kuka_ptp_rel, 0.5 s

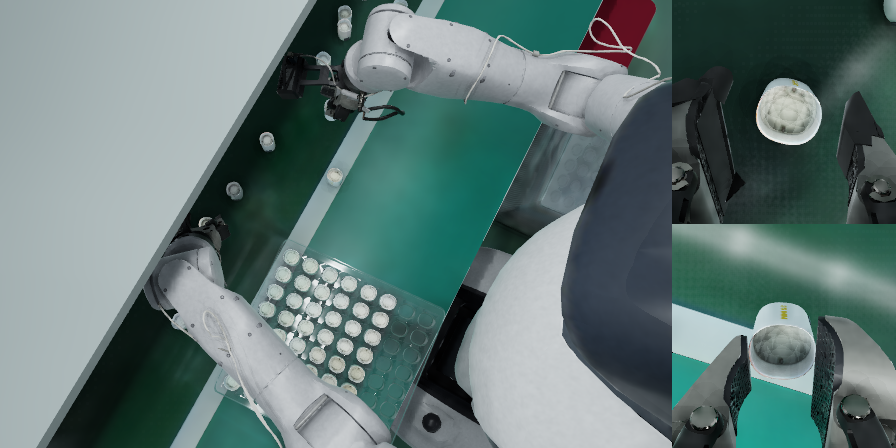R joints -61 -59 69 -100 -56 5 86, 459 -235 102, 32 12 -94, 34 -94 -1, 28. L joints 44 -90 -69 -53 78 -32 -56, 567 69 46, 34 -37 -86, -73 -68 0, 44. Camera 266 103 1011, 9 -16 -98, -88 -48 0

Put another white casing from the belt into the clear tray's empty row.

R: PTP_REL {A1 -4.15, A2 14.13, A3 -5.80, A4 -16.06, A5 16.93, A6 -17.60, A7 -1.40}
R: GRIP(0.0)
L: PTP_REL {A1 -0.14, A2 0.05, A3 0.19, A4 1.32, A5 0.20, A6 -0.21, A7 1.20}
L: GRIP(43.5)
